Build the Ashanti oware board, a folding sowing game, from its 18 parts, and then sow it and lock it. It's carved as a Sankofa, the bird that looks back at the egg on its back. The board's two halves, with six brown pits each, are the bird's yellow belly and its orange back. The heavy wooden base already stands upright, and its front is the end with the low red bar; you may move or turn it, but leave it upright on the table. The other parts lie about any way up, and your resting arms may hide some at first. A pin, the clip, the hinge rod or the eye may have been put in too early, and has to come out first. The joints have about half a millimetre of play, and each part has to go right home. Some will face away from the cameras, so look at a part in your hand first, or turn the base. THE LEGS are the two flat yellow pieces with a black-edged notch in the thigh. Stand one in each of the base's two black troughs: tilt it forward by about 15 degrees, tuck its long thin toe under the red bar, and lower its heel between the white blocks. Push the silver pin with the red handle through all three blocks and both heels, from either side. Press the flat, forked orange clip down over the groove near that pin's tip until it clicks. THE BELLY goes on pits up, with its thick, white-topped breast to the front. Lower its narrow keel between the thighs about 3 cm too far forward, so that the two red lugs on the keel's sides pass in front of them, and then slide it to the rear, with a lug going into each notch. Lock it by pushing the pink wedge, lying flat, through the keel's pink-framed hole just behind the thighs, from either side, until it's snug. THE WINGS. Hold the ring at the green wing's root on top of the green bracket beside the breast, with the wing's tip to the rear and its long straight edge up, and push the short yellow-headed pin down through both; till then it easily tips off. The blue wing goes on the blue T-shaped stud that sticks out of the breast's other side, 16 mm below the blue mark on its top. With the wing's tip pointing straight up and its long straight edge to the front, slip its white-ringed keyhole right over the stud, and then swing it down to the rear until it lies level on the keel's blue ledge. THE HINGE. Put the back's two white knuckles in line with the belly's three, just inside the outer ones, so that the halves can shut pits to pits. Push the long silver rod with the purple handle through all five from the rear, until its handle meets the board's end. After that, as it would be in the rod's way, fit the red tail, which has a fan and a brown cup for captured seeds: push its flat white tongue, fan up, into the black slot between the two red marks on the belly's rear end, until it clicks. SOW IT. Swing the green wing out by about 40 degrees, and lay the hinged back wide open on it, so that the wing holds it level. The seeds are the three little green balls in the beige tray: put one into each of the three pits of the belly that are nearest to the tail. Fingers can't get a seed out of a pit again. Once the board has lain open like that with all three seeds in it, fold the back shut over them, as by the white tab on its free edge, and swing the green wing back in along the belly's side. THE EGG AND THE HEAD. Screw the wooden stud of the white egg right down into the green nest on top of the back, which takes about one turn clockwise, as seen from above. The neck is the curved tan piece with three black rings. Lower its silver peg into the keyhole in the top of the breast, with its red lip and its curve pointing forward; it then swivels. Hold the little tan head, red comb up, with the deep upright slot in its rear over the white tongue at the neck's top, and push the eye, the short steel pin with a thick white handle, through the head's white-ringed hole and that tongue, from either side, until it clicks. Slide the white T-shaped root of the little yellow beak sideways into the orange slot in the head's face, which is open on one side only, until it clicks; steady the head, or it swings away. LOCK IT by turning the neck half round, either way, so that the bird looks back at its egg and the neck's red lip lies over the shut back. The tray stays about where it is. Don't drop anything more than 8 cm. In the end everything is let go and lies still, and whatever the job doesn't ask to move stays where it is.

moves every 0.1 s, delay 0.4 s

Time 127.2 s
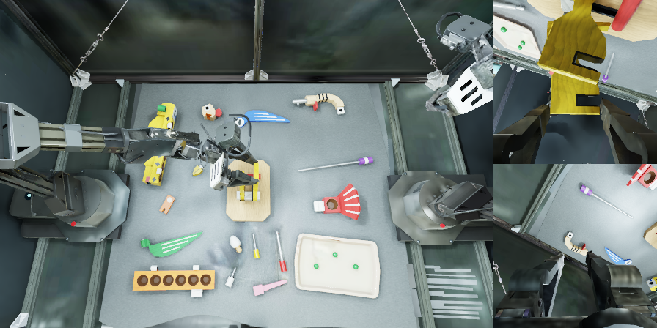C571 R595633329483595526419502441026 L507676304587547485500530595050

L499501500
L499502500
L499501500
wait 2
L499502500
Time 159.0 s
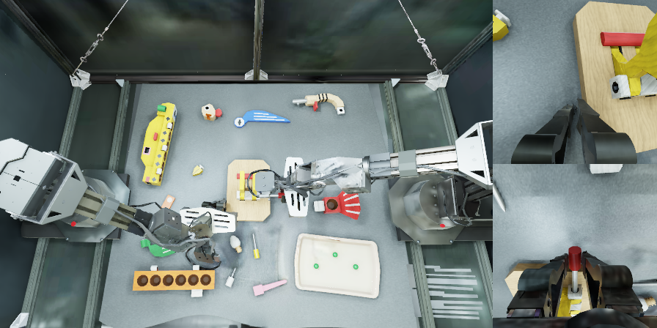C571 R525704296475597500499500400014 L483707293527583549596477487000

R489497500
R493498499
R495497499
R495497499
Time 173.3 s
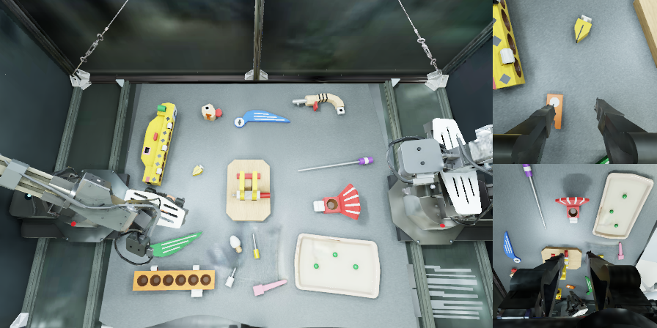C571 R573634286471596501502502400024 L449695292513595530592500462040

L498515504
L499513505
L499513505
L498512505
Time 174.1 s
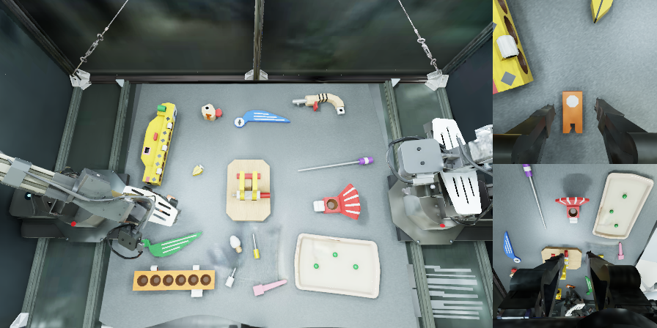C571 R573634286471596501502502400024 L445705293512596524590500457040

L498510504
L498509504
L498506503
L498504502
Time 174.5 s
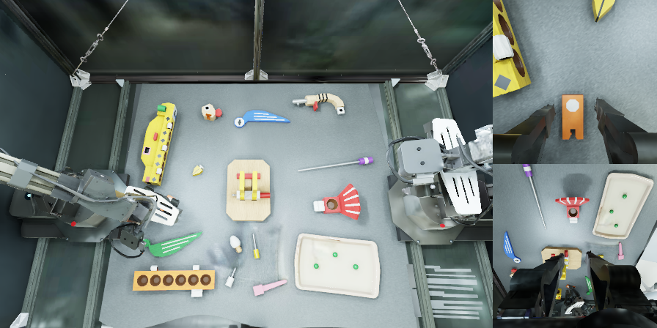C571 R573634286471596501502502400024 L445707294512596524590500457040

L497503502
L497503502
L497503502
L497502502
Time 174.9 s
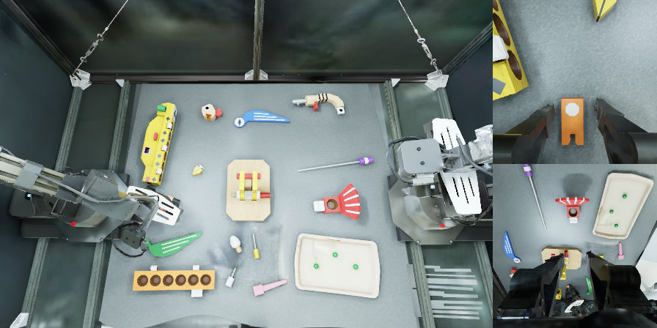C571 R573634286471596501502502400024 L445708294512596524590500457040

L499501501
hold
hold
hold
L500500500500500500460
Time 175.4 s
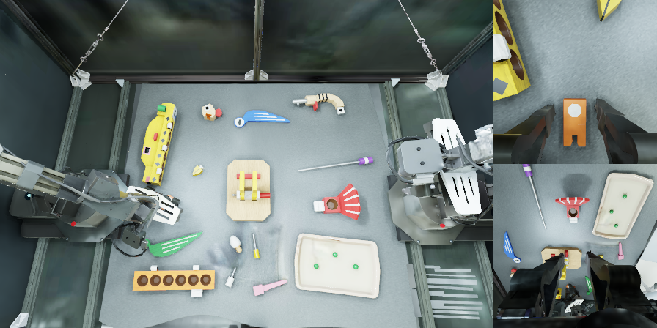C571 R573634286471596501502502400024 L445709295511596524591500458040

L500500500500500500460
L500500500500500500474
L500500500500500500477
L499500500500500501477
L500500500500500500478
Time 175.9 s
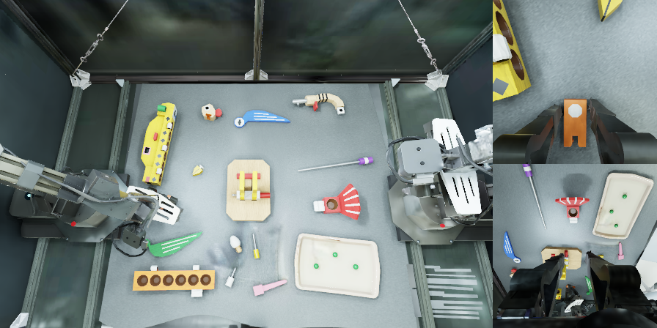C571 R573634286471596501502502400024 L444709295511596524591500459023

L500496500
L500491500
L502485499
L503483499
L505481499
L505482498
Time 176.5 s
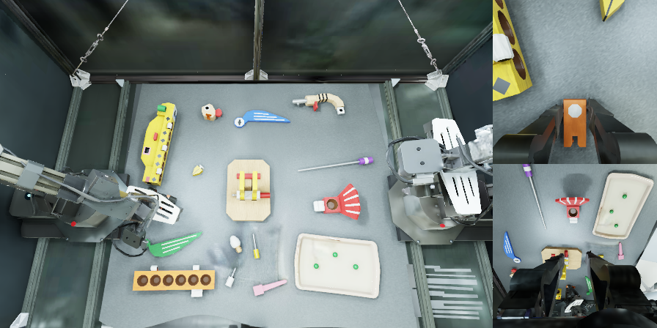C571 R573634286471596501502502400024 L444708295510596525591501459023

L506487498
L506492498
L507494497
L507494498
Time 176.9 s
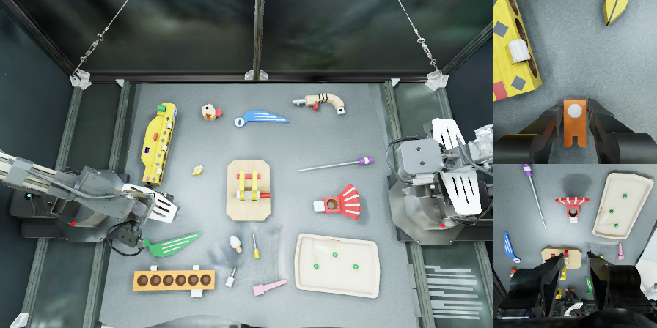C571 R573634286471596501502502400024 L443704295509596525591502460023

L507495497
L507495498
L505497498
L503498499
hold
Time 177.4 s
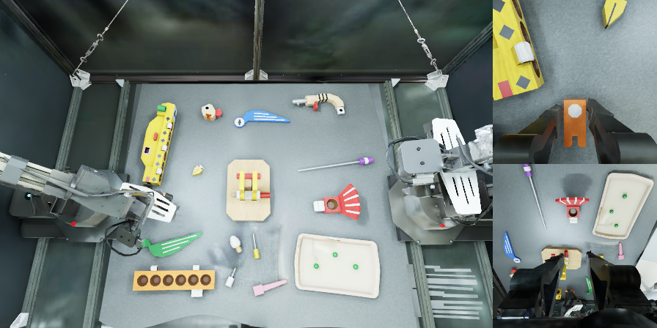C571 R573634286471596501502502400024 L443702295509596525591502460023

hold
hold
hold
L502497499499498500490
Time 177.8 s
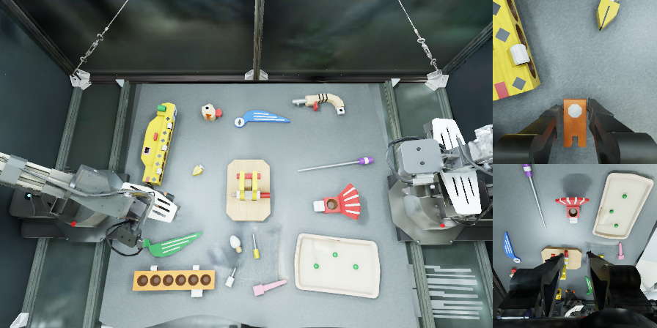C571 R573634286471596501502502400024 L444702295510596525591501459023

L504493499499496500490
L507492499499491500490
L509493498500488500490
L511497498500484501490
L512499497500483501490
L514501497499482501490
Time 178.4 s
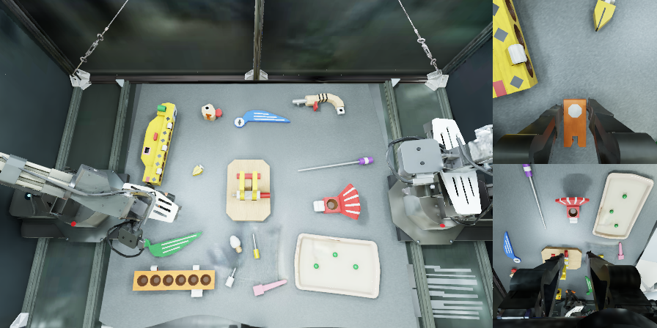C571 R573634286471596501502502400024 L446700294510597524593500462023

L514503496499482501490
L513505497500483501490
L512506498500484500490
L509507499501486500490
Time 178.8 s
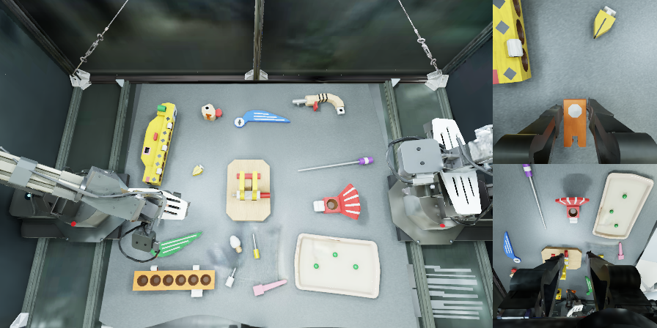C571 R573634286471596501502502400024 L450698293505597525598500481023

L508508499501487501490
L507510500500491501490
L505511500500493500490
L503511501500495499490
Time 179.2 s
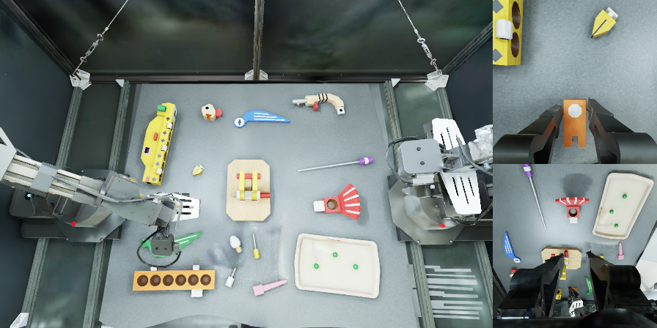C571 R573634286471596501502502400024 L455701292500597526600500501023

L501511501500497500490
L500507502
L499507502
L498508503
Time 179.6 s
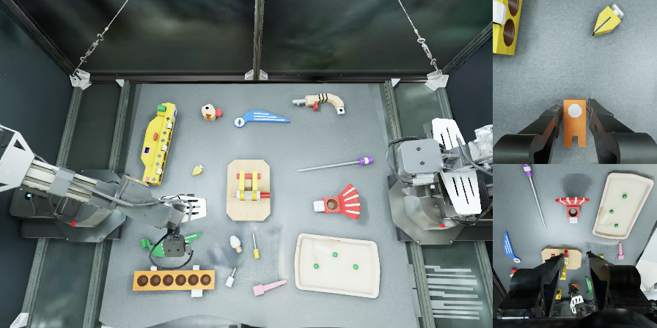C571 R573634286471596501502502400024 L456704291497597526600501508023

L498508503
L497509503
L496510503
L495509503
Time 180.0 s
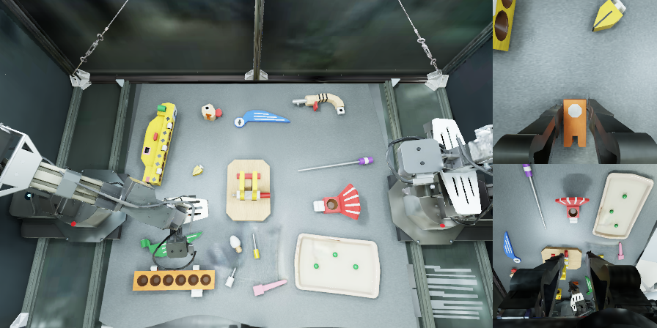C571 R573634286471596501502502400024 L457706291498597526600500508023

L495506504
L494504504
L494503504
L494503504
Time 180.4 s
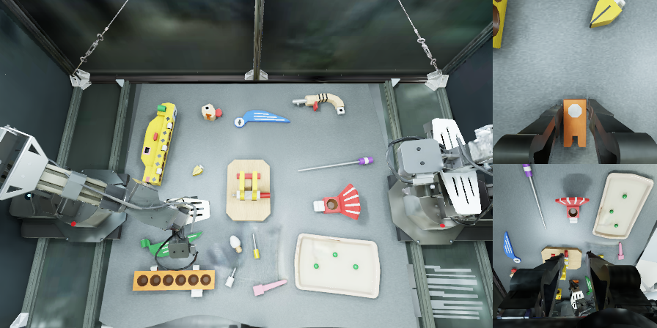C571 R573634286471596501502502400024 L458708291498597525600500508023

L494503504
L496502502
L498501501
hold
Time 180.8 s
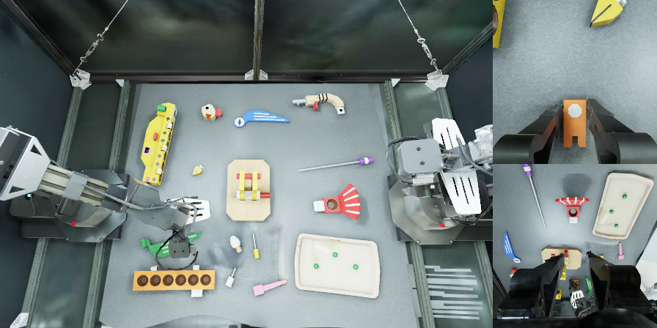C571 R573634286471596501502502400024 L457708291497597526600500509023

hold
hold
hold
hold
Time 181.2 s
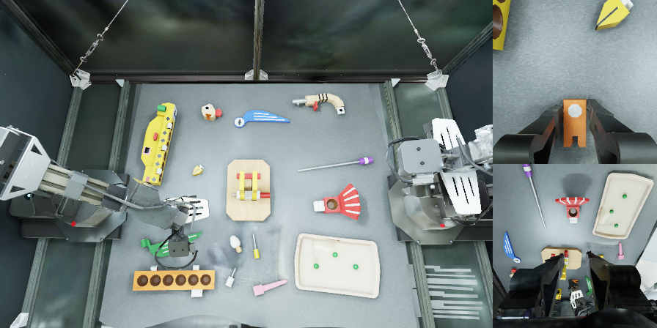C571 R573634286471596501502502400024 L456709292497597526600501509023

L500500500500500500514
L500500500500500500512
L500500500500500500510
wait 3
L500496499
L500492498
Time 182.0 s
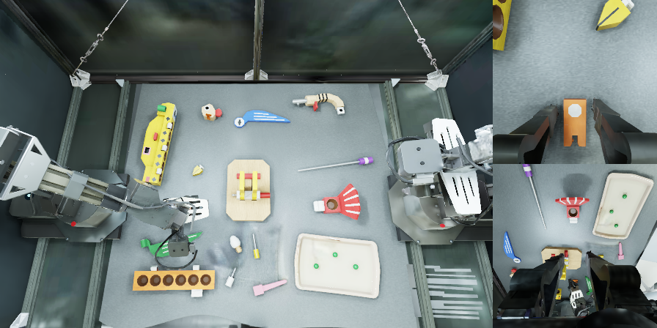C571 R573634286471596501502502400024 L456709292497597526600501510034

L501486496
L504480493
L506477491
L507477491499502497500
L506484492499502498500
L506490494
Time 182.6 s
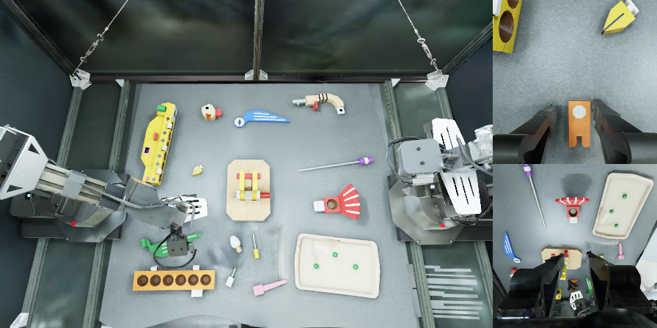C571 R573634286471596501502502400024 L455706292494596527599503511034

L506494495
L506494495
L506494495499501497500
L507495495499501497500
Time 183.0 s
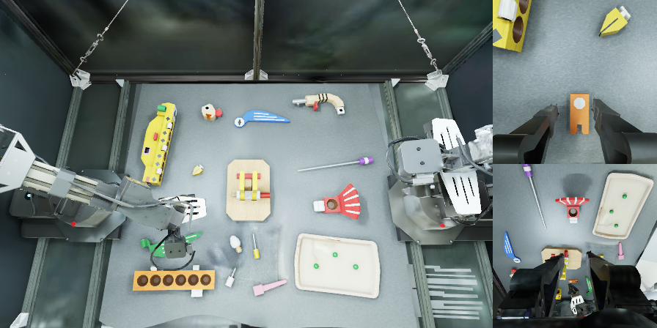C571 R573634286471596501502502400024 L455702291494596527599503511034

L505496496
L503498498
hold
hold
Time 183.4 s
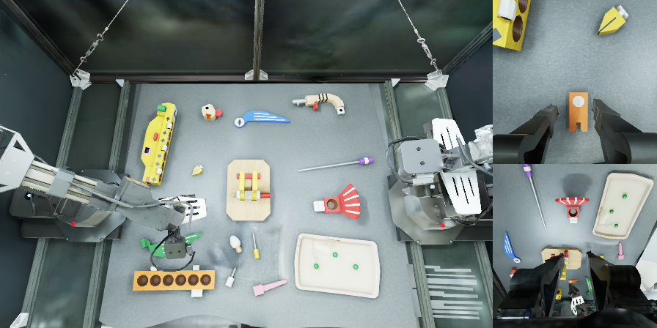C571 R573634286471596501502502400024 L456701290496596527599502511034

hold
hold
L498497501498500502507
L497494502497500503507
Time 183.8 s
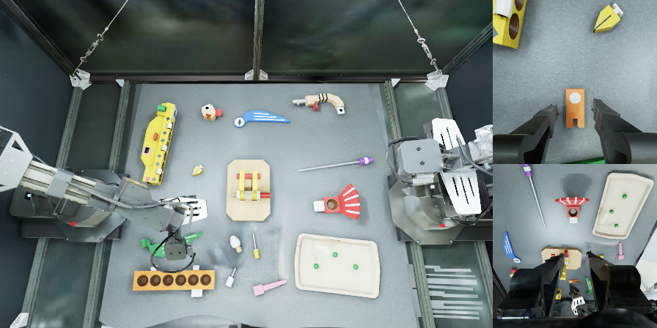C571 R573634286471596501502502400024 L456701290497596526599501510034

L493495505494499506500
L491497508492497507500
L489500509488496508500
L489501508485496508500
L490502506482496507500
L492502505481496506500
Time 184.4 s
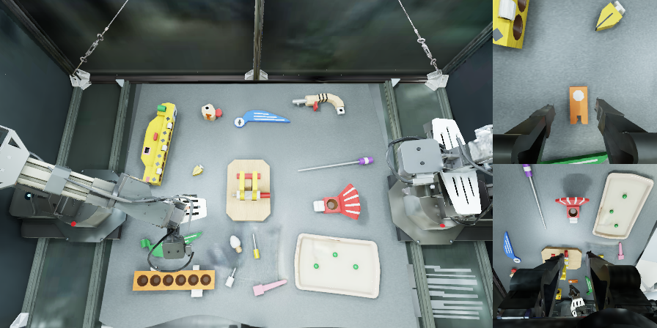C571 R573634286471596501502502400024 L454699291490598518599508509040

L495502503480497503500
L496502503479497501500
L499502502479496499500
L501503503479496498500
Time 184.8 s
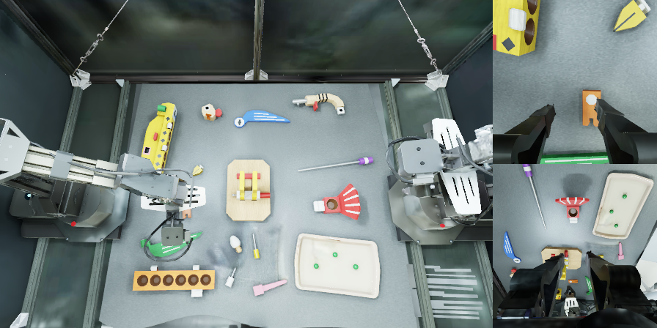C571 R573634286471596501502502400024 L452699292483599499598517508040

L503502502481496496500
L504502503483495495500
L505502503486495494500
L504503503488496494500
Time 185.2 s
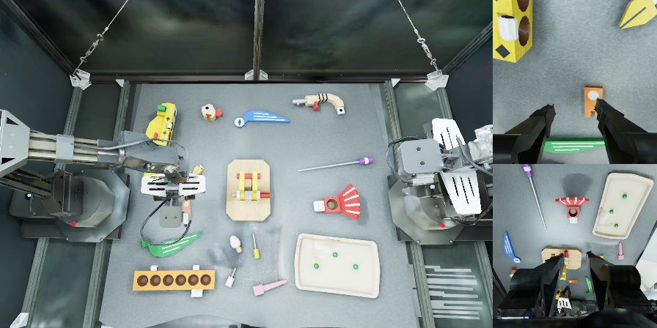C571 R573634286471596501502502400024 L452699293486596475599516505040

L501504501492497497500
L499506500493497498500
L499507499492497498500
L498509499493497498500
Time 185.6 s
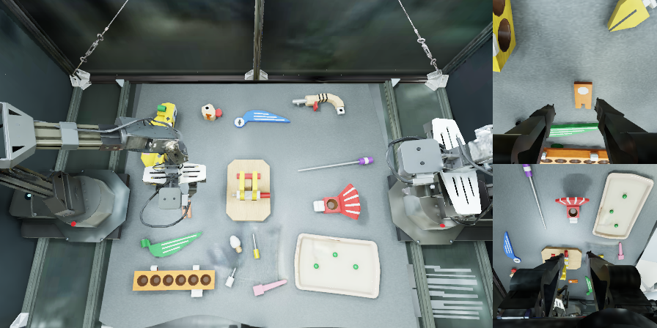C571 R573634286471596501502502400024 L456698295497591458600506507040

L497511499494497499500
L495510498496498501500
L494507497497498502500
L494505497498499502500
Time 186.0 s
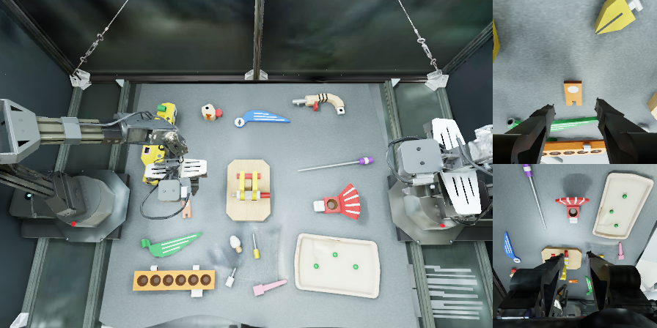C571 R573634286471596501502502400024 L457699295503588453600501508040

L494505497498499503500
L494505497498499503500
L494505497498499503500
L494503498
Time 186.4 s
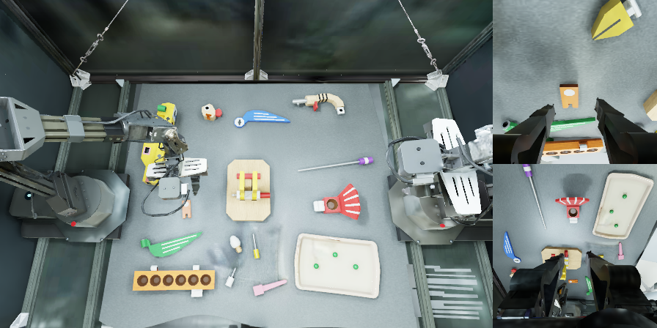C571 R573634286471596501502502400024 L458700296505587452600500509040

L497502499
L498501500
hold
hold
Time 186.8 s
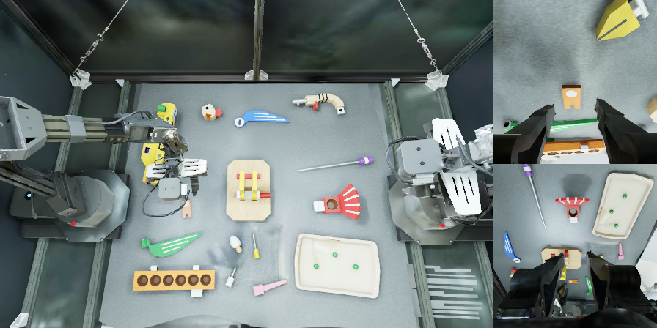C571 R573634286471596501502502400024 L457701295504587451600501509040

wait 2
L500505497
L499510494
L500512492500499499500
L500511492
L501508493
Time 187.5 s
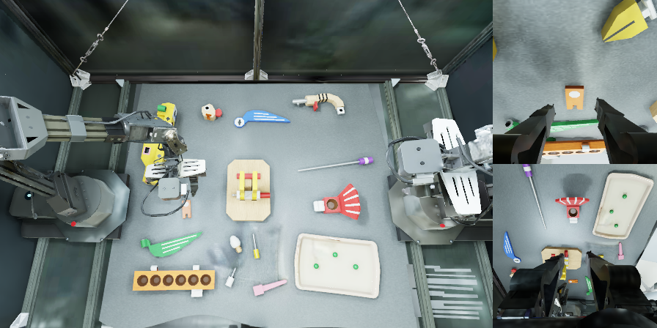C571 R573634286471596501502502400024 L456702295503587450599503511040

L501507494
L501506494
L501506495
L501506495
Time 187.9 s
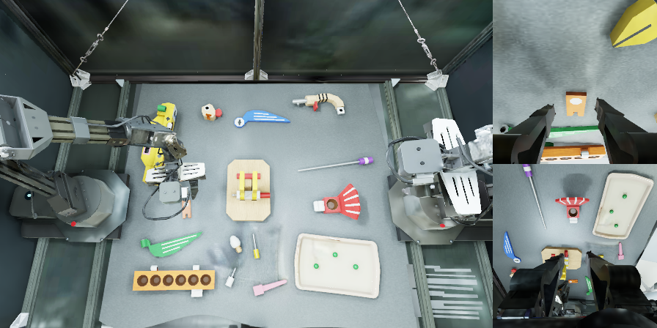C571 R573634286471596501502502400024 L456705293505586450599502513040

L501506495
L501505495
L500503496
L500502497
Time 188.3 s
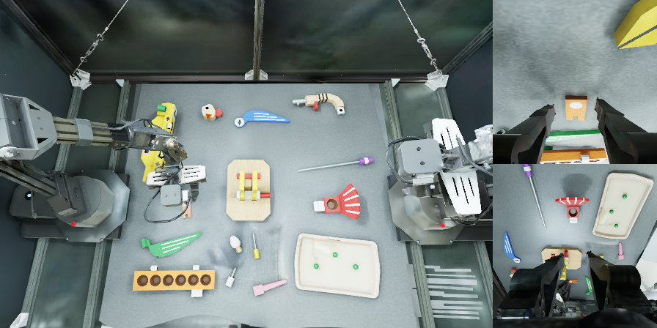C571 R573634286471596501502502400024 L456707292505586450599502513040

hold
hold
hold
hold
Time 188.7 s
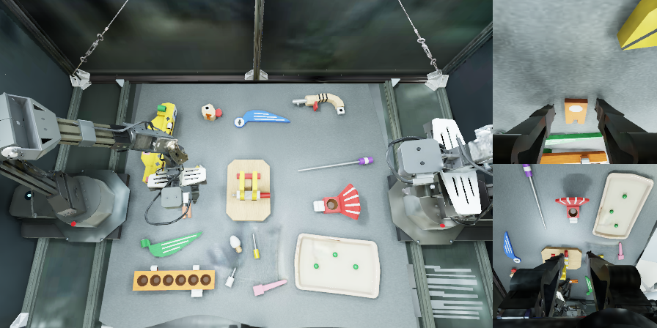C571 R573634286471596501502502400024 L456709291505586450599502513040

hold
hold
hold
L500500500500500500460
L500500500500500500460
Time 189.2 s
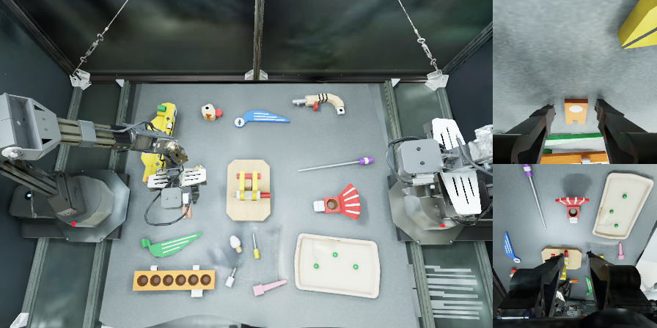C571 R573634286471596501502502400024 L456709291505586450599501512040

L500500500500500501473
L500500501500500501478
L499500500500500500478
L500500500500500500478
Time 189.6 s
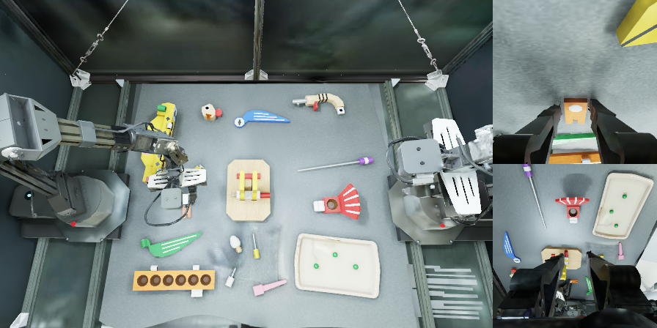C571 R573634286471596501502502400024 L456709291505586450599501511023

L501495501
L501490501
L501486501
L504481501
L505480502
L506480502
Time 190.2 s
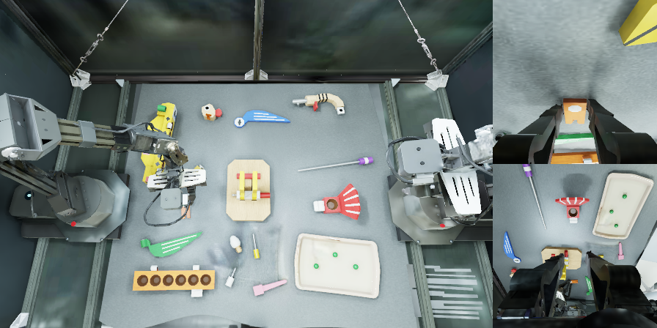C571 R573634286471596501502502400024 L455709290503586450599503511023

L506486502
L506491502
L505494502
L506494502
